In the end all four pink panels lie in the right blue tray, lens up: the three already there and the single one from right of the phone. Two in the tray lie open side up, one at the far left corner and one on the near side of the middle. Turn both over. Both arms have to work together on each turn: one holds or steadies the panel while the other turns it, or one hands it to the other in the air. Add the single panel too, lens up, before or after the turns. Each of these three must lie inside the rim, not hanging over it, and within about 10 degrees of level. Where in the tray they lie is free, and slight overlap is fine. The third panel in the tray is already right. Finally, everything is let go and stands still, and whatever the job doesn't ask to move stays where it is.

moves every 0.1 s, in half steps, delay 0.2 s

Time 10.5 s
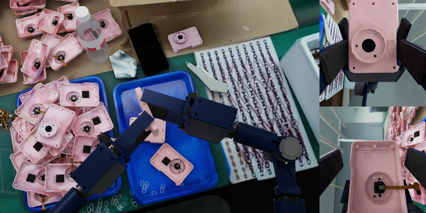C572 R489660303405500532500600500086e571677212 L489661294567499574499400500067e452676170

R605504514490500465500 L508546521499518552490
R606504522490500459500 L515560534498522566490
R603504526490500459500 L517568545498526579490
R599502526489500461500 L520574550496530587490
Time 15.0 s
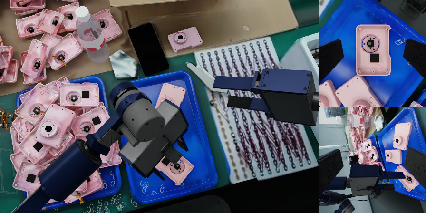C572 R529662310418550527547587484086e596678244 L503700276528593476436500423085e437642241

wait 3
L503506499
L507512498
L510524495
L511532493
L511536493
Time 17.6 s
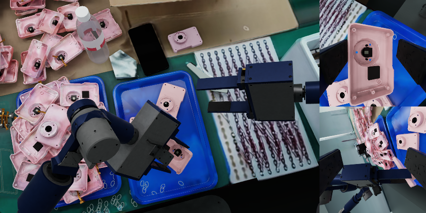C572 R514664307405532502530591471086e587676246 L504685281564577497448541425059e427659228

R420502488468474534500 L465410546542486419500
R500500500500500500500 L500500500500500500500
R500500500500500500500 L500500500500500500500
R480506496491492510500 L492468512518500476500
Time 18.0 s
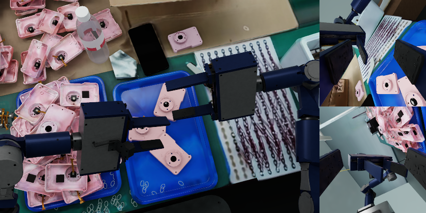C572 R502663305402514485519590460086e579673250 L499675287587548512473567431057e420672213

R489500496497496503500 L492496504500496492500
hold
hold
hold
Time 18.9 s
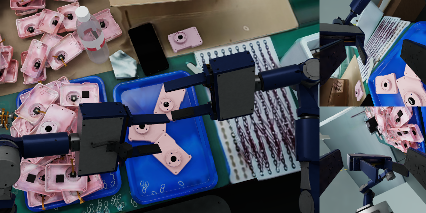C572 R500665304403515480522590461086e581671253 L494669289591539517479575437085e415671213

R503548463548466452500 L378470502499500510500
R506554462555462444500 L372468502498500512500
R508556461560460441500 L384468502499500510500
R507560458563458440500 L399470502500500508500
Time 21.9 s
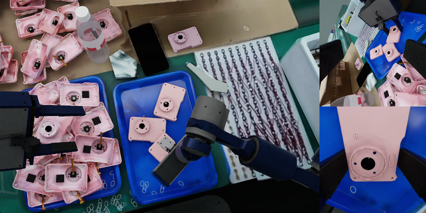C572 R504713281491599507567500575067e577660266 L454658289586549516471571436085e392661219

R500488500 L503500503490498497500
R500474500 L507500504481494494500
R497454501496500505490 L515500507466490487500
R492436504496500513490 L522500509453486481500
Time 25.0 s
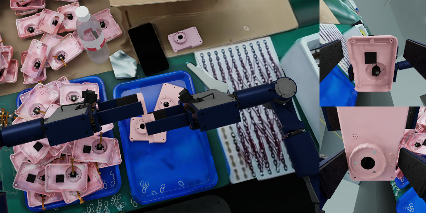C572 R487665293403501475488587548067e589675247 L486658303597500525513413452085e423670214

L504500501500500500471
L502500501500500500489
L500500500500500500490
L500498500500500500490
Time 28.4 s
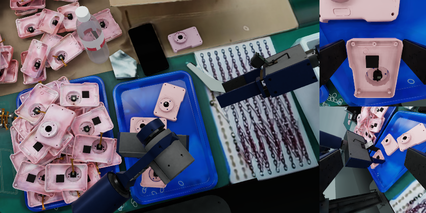C572 R529663309416549478529575559086e617660269 L491711283500600501600500495076e448653229

hold
hold
L501500498
L499500496498500499500
L499502496
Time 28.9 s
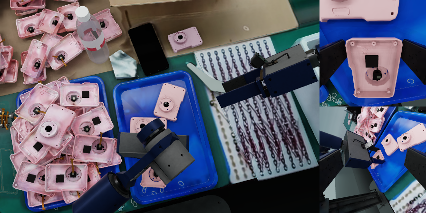C572 R529663309416549478529575559086e617660269 L492712283500600501600500495076e448653229

L502502494
L499502496500500500480
L499502497500500500480e514502490
L501502498500500500490e515502492
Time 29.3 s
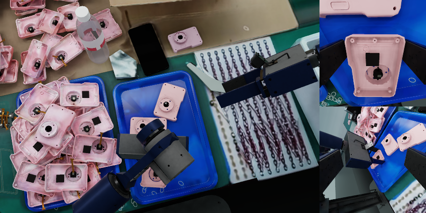C572 R529663309416549478529575559086e617660269 L491712282500600500600500495067e448653229

L503500499498500499490
L500500500500500500490
hold
hold
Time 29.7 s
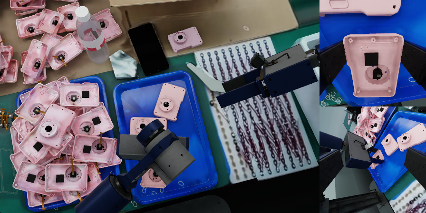C572 R529663309416549478529575559086e617660269 L492712281500600500600500495067e449654228

L500486500
L500474500
L499454502500500494490
L500436508500500485490
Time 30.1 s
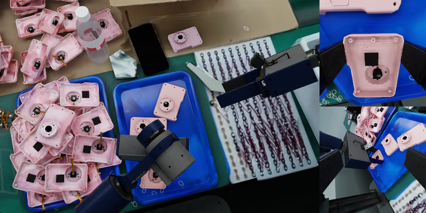C572 R529663309416549478529575559086e617660269 L491710281500600499600500495067e449654228

R487498496492502504500 L500428519502496465490
R473498492485502508500 L499422529503494444490
R450496485472502514500 L495426536504492428490
R431494481462504520500 L497428543505490416490e474530475
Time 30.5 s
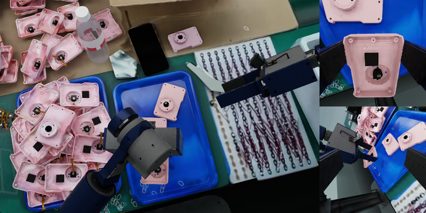C572 R527664308415546476527579555086e614661268 L492694285526596500596474497067e446654228

R421494478455504524500 L496424547505488409490e482524478
R415494476452504527500 L496420547503488403490
R417494476454504526500 L493422544503490409490
R423492478457504522500 L493424544505490416490
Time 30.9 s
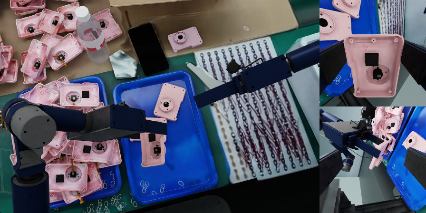C572 R511662304408521468513596526086e603666264 L492677295582557508557418501067e440659225

R444494485470502516500 L493438537503490430490
R464496489480502511500 L491452531501492444490
R483498495490502505500 L497470516502496465490
L500488506500498485490
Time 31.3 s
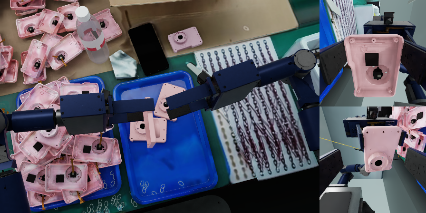C572 R498661300406502467501600502086e593669259 L490664303599506515506400501067e437660224

hold
hold
hold
hold
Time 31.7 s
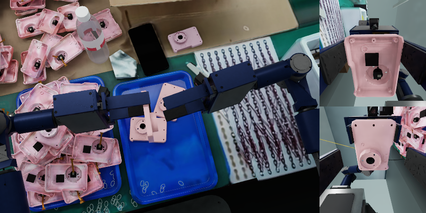C572 R498661299406501467501600500086e592670258 L490662304599500516500400501067e436660225

R495500496
R490500491498500499500
R480500483
R472500477
R468498475
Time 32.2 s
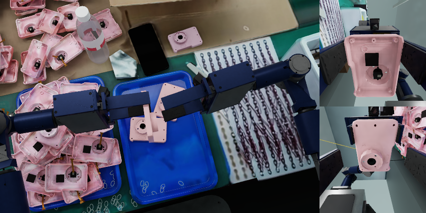C572 R496661298405500467501600499086e591671257 L490662304599500516500400501067e436660225

R468500475
R474500482
R483500488
R492500493498500499471
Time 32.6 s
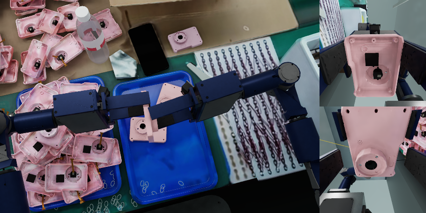C572 R489661293406500467501600499086e588672254 L490662304599500516500400501067e436660225

R497500497498500499471
R498500499500500500489
R498500499500500500490
R499500497500500500490
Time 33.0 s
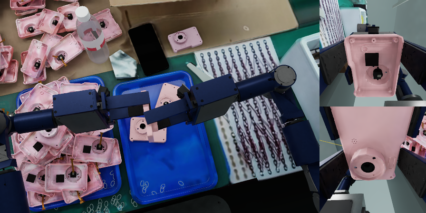C572 R488661292405501467501600499067e587672253 L490662304599500516499400501067e436660225

R501500498500500500490
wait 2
L500500500500500500520
L498502499500500500520
L496500499500500500507
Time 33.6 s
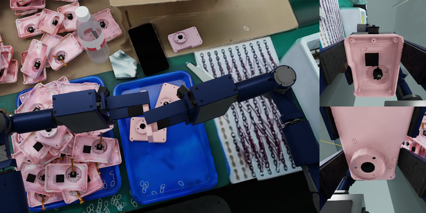C572 R488661292405501467501600499067e587672253 L490662304599500516500400500078e436660225

R502500501 L492500500
R508500502 L474500496
R513502504 L456500493499500504500
R514518496503500482490 L431498487497500516500
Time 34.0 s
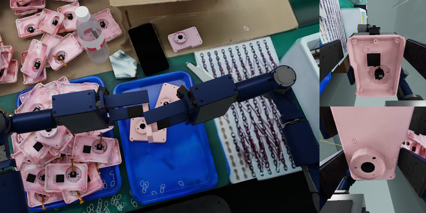C572 R488661292405500467501600499067e588672253 L487662303599500516500400500085e434660225

R512534487507500464490 L414494482497500524500
R508556473511498443490 L410492480496500534500
R505572464514498427490 L414492480493500542500
R504582459518496415490 L418492481493500542500
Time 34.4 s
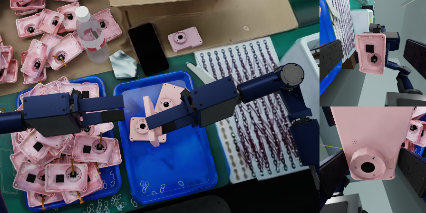C572 R490668289409526467527596502067e590670257 L471661300597517515517401504085e426660226

R504588455520496408490 L421492479493500542500
R504588453520496408490 L438492485496500532500
R502582454520494410490 L455492490497500522500
R502576461519494420490 L476498495498500512500
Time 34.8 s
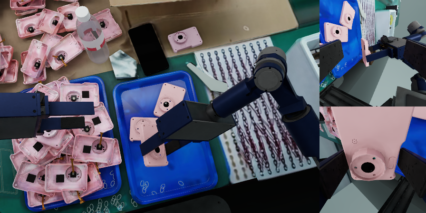C572 R492688279448581473581557514066e584660267 L454659296588545514545411506085e418657230

R498570466516496429490 L494498500
R496558474511498451490 L498500499
R498552480507498471490
R500542494502500486490
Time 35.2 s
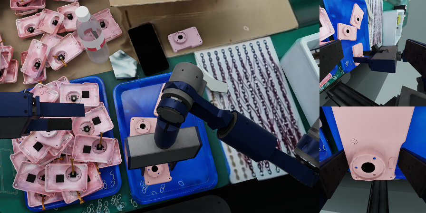C572 R492703271497598482598507521066e563649270 L452659295586550513549413508085e415655231

R499532497
R500524500
R500518500
R500510500500498500514
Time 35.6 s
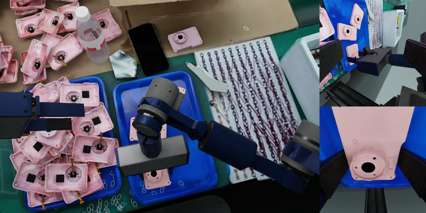C572 R492711271503598483598500520066e558647268 L452659295586550513549413508085e415655231

R500504500500498500509
hold
hold
hold
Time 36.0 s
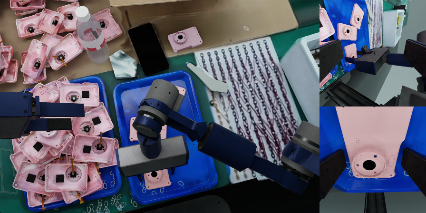C572 R492712271503598483598500520076e558648267 L452659295586550513549413508085e415655231

hold
R500484500
R500470500
R502456507502500501500
R504444514504500501500
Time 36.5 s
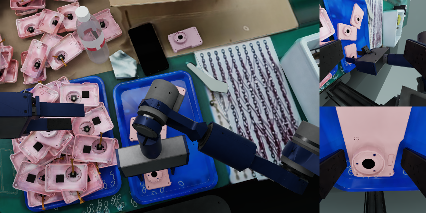C572 R493710271504598483598500521075e558647268 L452659295586550513549413508085e415655231

R509456538510498503511
R513474559515496505511
R521488582521494507500
R524498598524492510500
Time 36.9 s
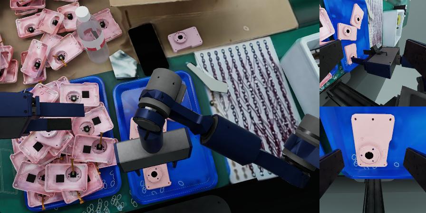C572 R494701277502599489597501523086e560644271 L452659295586550513549413508085e415655231

R530500614528490511500
R531500623530490511500
R531500629532490512500
R535500637534490513500
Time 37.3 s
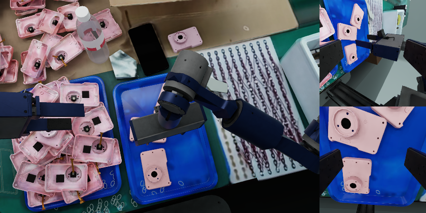C572 R499700301493599509595504531086e570644277 L452659295586550513549413508085e415655231

R536498635534490511500
R536500635532490510500
R530498627530490511500
R530498618530490511500
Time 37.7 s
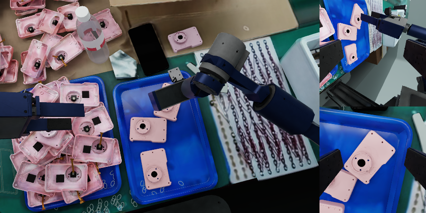C572 R505699330482593533591503541086e584645282 L452659295586550513549413508085e415655231

R526502604526492510500
R525504594522494509500
R517506574517496507500
R512508556511496504500
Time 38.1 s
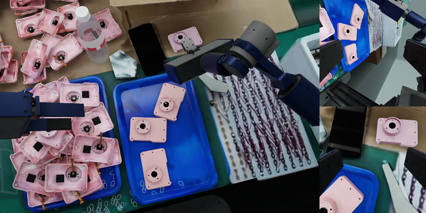C572 R510699353472582550588502548086e594646282 L452659295586550513549413508085e415655231

R503506532506498502500
R500506515
R500504506
hold
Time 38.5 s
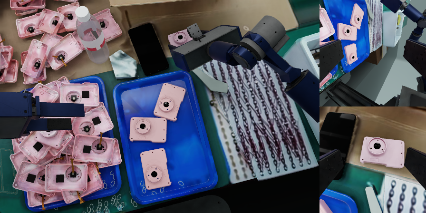C572 R513702362471579553588500548086e596647282 L452659295586550513549413508085e415655231

hold
hold
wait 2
R500504508502500501472
R497508518502498501472
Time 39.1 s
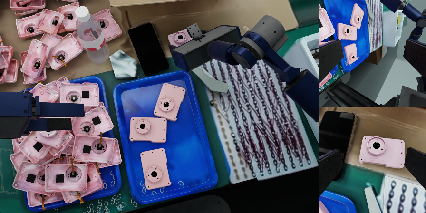C572 R513702362470579553588500548086e595647282 L452659295586550513549413508085e415655231

R492514525500498500490
R493524529
R488524526
R487524523
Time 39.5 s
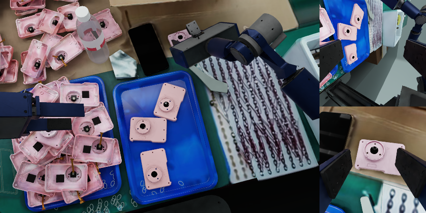C572 R512705367470579554587500549059e592646282 L452659295586550513549413508085e415655231

R488518517
R492512512
R496506505500500500468
R499502502500500500468
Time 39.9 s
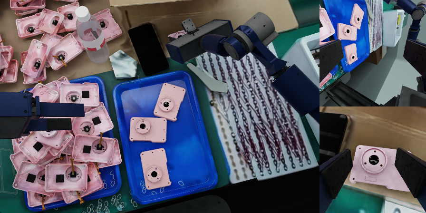C572 R509709371470579553587500549058e588645283 L452659295586550513549413508085e415655231

R499500502500500500488
R500500500500500500490
R500500500500500500491
R500500500500500500491
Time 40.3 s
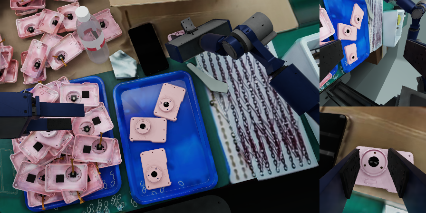C572 R509710371470579553587500549036e587645283 L452659295586550513549413508085e415655231

R501492496
R502484492
R506472475500502500490
R509462457500506500490
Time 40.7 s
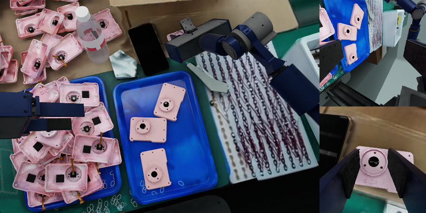C572 R508707370469579553587501549036e588646282 L452659295586550513549413508085e415655231

R513468433501518498490
R513474412501530498490
R514488402501546498490
R504492392502556501490
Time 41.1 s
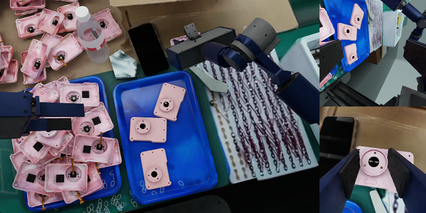C572 R512700357478579557593500536036e589650279 L452659295586550513549413508085e415655231

R504498380500566500490
R502498371500572500490
R499496361501574498490
R499496361500576500490
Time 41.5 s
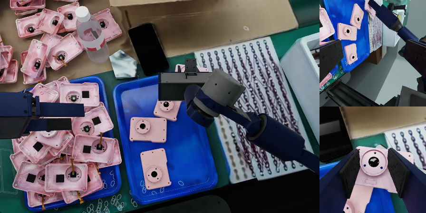C572 R513699332508578562599501486036e574656268 L452659295586550513549413508085e415655231

R497498361498574499490
R497496367498570499490
R495500381499562502490
R497502396500556500490
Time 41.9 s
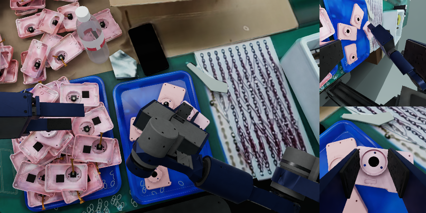C572 R514699303541578547575500434036e552654253 L452659295586550513549413508085e415655231

R497514422498542499490
R499526441498530499490
R499530468500514500490
R499532491
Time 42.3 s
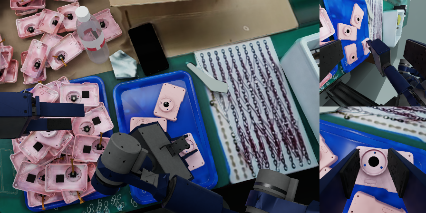C572 R514702285554578530549500413036e541649244 L452659295586550513549413508085e415655231

R501528498
R501520498
R500510500500502500518
R500504500500502500518
